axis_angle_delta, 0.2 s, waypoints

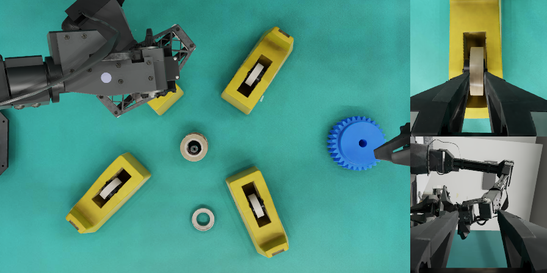R -12 -226 233, -23 96 12, -8 -14 99, 36. L 116 113 98, 18 19 -96, 68 -74 -2, 11. Camera -1 13 722, 2 0 -100, 1 -100 0

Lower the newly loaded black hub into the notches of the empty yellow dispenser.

right rotation: 0.30 -0.94 0.15 0.5; gripper: 3.7
left position: 0.0 0.4 -1.3; rotation: 0.96 -0.28 0.07 1.0; gripper: 0.0
